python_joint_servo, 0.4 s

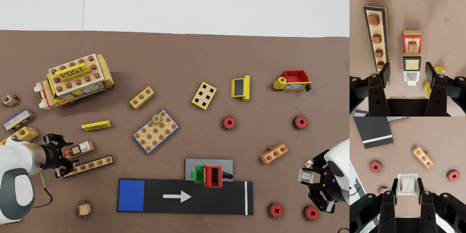R joints 3 -31 4 -132 2 102 -69, 386 -344 291, 0 -1 -100, 97 -23 0, 31. L joints 1 -10 -8 -150 -25 144 -96, 445 350 65, 9 -23 -97, 93 38 -1, 62. Camera 450 10 878, 15 -2 -99, 0 -100 2
right.servo_j([0.051, -0.541, 0.077, -2.310, 0.037, 1.782, -1.207])
right.gripper.move(0.031)
left.servo_j([0.021, -0.182, -0.143, -2.617, -0.444, 2.508, -1.672])
left.gripper.move(0.062)

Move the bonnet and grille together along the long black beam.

right.gripper.move(0.000)
left.servo_j([0.008, -0.119, -0.140, -2.612, -0.486, 2.568, -1.623])
